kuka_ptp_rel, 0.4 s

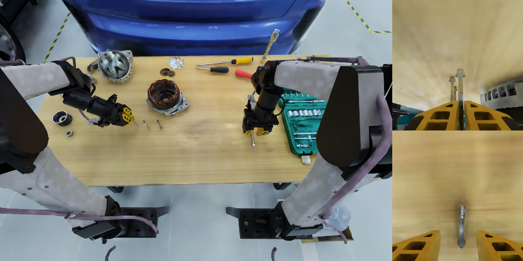R joints 3 116 76 -67 -2 6, 293 -204 26, -28 2 -96, -5 -100 -1, 30. L joints 20 116 78 -66 36 -65, 329 248 55, 1 -61 -79, 100 0 2, 4. Camera 59 5 557, 41 0 -91, 1 -100 0

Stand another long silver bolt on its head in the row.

R: PTP_REL {A1 0.08, A2 1.05, A3 -1.09, A4 1.95, A5 0.12, A6 0.17}
R: GRIP(31.5)
L: PTP_REL {A1 0.11, A2 1.87, A3 -1.08, A4 1.38, A5 0.31, A6 0.33}
L: GRIP(0.0)
